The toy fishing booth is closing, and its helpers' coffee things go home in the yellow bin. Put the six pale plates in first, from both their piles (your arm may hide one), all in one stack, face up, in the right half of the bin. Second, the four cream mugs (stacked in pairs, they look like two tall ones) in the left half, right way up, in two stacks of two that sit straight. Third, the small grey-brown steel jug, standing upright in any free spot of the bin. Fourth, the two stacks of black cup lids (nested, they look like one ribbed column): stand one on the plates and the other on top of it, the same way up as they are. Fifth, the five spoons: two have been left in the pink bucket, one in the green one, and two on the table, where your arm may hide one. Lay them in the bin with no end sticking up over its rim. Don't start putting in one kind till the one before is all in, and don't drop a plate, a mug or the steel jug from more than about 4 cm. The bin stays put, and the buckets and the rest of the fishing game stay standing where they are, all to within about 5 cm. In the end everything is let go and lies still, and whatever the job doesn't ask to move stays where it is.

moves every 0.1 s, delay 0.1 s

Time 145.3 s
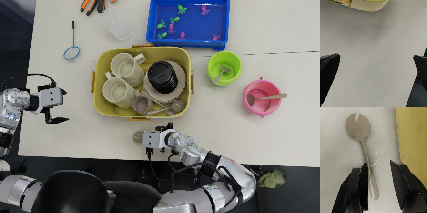C576 R458704259439576521506478597031e522657226 L389672280534594505519498402083e371622232

R499506491
R499505490
R498504491
R498503491
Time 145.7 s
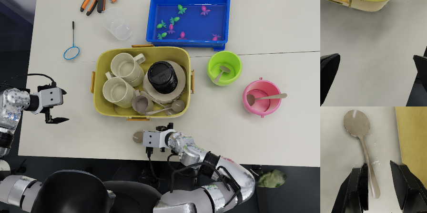C576 R458705260441577522508478597031e521658226 L389672280534594505519498402083e371622232

R498503491
R498502493
R498501495
R499501497
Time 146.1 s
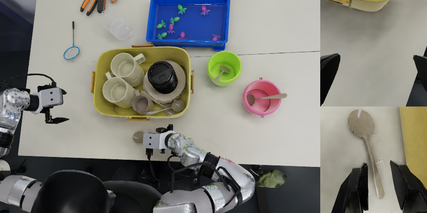C576 R458706258440578520507480598031e521658225 L389672280534594505519498402083e371622232

hold
hold
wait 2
R499509502500499502500
R498518504499498503500
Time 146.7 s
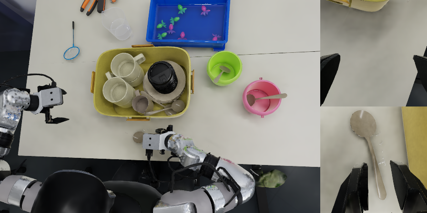C576 R457706257440577520507480598031e521658225 L389672280534594505519498402083e371622232

R497523504499498502500
R497522503
R497517502
R498514502
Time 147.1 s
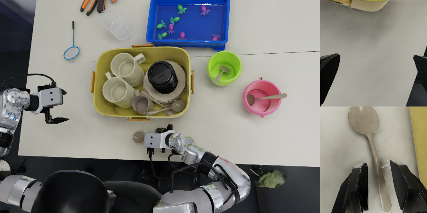C576 R456713258437576518506481598031e519661225 L389672280534594505519498402083e371622232

R499508502
R500503502
R501501502500500500469
R501501501500500500469
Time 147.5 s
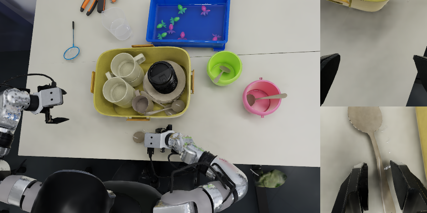C576 R455716258437576518505481598024e518662225 L389672280534594505519498402083e371622232

R500500501500500500484
R501500501500500500493
R501500501500500500493
R501500501500500500493
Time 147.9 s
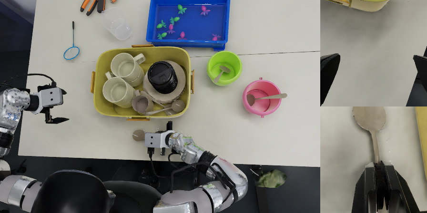C576 R455716258437576518505481598008e518662225 L389672280534594505519498402083e371622232

hold
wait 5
R500495500
R500489500
R499483500
